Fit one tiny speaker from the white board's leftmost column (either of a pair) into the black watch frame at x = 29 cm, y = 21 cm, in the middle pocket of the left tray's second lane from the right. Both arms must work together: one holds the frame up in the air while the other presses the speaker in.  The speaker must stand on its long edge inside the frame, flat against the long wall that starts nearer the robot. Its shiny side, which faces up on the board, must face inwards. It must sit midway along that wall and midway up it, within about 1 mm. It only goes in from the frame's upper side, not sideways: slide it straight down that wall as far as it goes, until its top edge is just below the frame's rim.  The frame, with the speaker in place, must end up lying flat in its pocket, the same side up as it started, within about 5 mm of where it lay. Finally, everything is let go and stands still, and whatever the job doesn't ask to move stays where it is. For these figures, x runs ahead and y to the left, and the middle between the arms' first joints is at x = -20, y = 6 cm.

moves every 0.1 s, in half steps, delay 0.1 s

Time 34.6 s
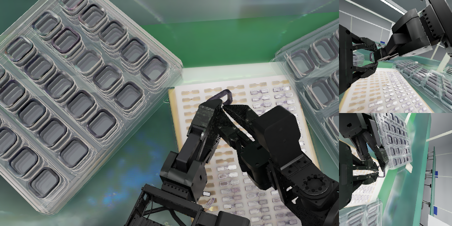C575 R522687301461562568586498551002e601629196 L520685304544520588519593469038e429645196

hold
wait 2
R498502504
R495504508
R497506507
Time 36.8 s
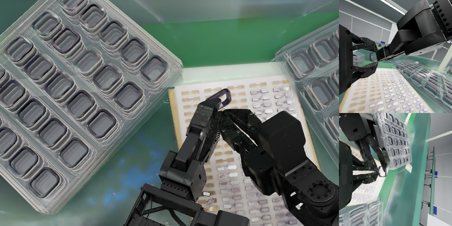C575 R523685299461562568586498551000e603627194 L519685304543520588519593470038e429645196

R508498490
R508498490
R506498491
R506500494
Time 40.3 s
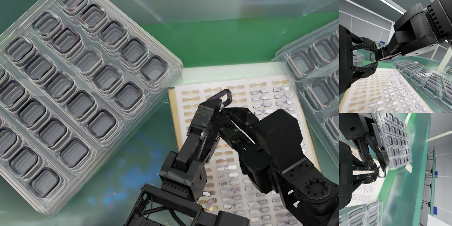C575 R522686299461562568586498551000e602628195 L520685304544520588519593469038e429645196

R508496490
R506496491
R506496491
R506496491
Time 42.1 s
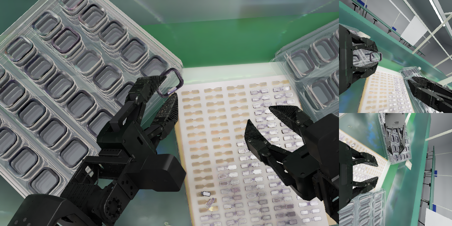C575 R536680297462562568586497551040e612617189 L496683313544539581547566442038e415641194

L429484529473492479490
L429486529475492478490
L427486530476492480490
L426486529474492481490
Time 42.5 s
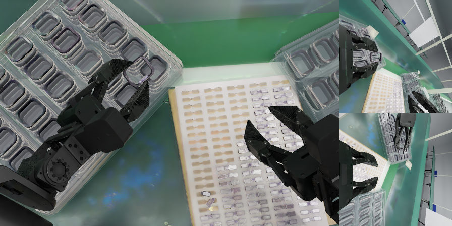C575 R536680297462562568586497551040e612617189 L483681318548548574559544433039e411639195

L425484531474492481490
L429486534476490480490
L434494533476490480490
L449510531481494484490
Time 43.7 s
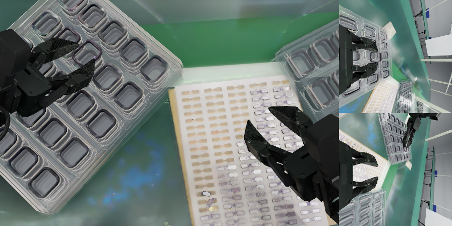C575 R536680297462562568586497551040e612617189 L460687328555557561572504431039e410640206

L497506507498500497490
L499506505
L497504507498500497490
L499506505
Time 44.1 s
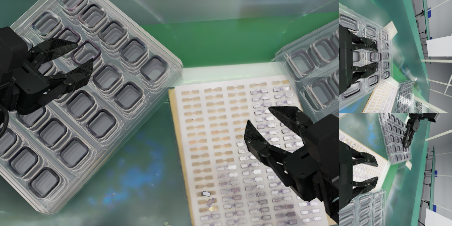C575 R536680297462562568586497551040e612617189 L459689329556557560573501431039e411640207

L499502505
hold
L503496501
hold
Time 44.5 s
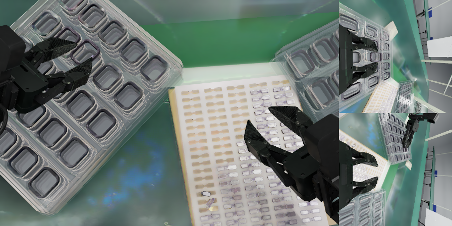C575 R536680297462562568586497551040e612617189 L458689330556557560573500432039e411640208

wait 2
L500504500
L499510498
L498514497
L499516494
L499518494
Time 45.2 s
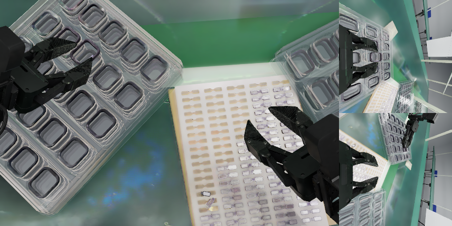C575 R536680297462562568586497551040e612617189 L458690330556557560573500431039e411640208

L499518494
L500514496
L501512495
L501512495
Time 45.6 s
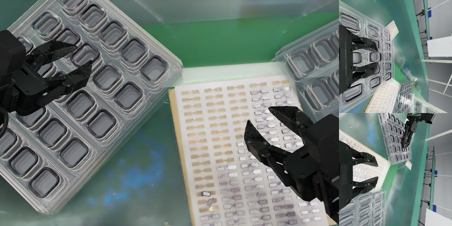C575 R536680297462562568586497551040e612617189 L458692330557557560573500431039e411640207

L501512497
L501512497
L501512497
L502508499
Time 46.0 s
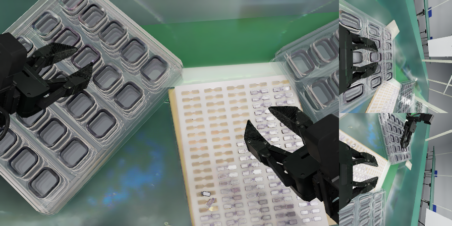C575 R536680297462562568586497551040e612617189 L458694329557557560573500431039e411640207

L501506497
hold
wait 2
L500502500498498501514
L500502500498498501508
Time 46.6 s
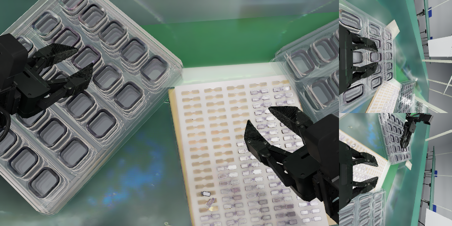C575 R536680297462562568586497551040e612617189 L458694329556557560573500431039e412640207

L502500499500500500507
hold
hold
hold
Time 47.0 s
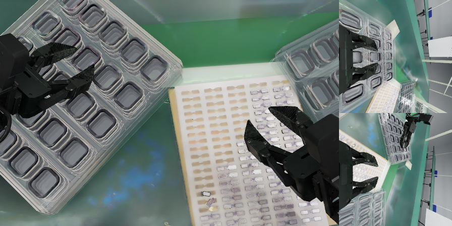C575 R536680297462562568586497551040e612617189 L458694329556557560573500432046e412641207

hold
L499494498
L500486500
L498478501
L496474500
L490468495
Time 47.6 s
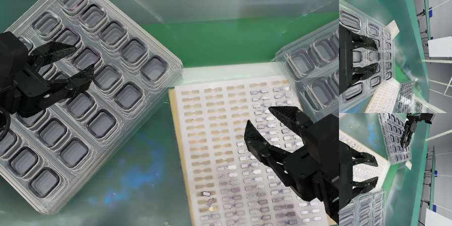C575 R536680297462562568586497551040e612617189 L458692329556557560573500432046e411640207

L487464489
L483462487
L483462484
L488478491
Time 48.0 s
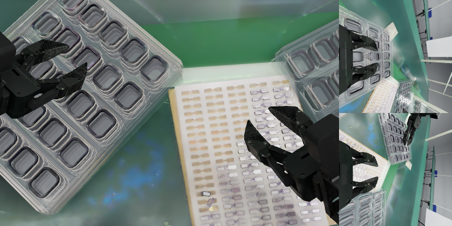C575 R536680297462562568586497551040e612617189 L456685326556557560573500432046e409639205

L495492499
hold
hold
hold
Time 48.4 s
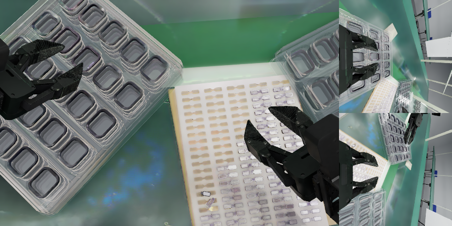C575 R536680297462562568586497551040e612617189 L455684326556557560573500432046e408639203

hold
hold
hold
hold
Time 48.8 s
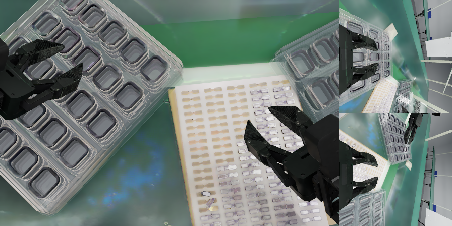C575 R536680297462562568586497551040e612617189 L455684326556557560573500432046e408639203

hold
hold
hold
hold
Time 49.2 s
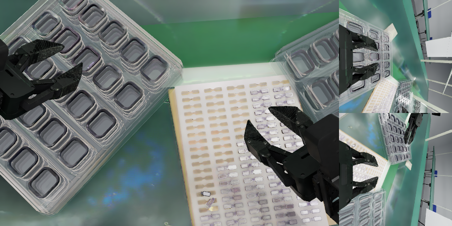C575 R536680297462562568586497551040e612617189 L455684326556557560573500432046e408639203

hold
hold
hold
hold
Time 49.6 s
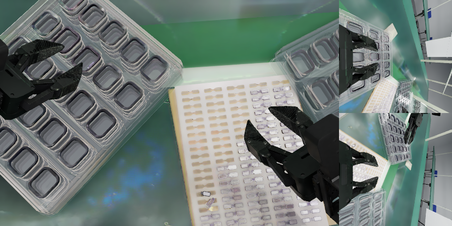C575 R536680297462562568586497551040e612617189 L455684326556557560573500432046e408639203

done
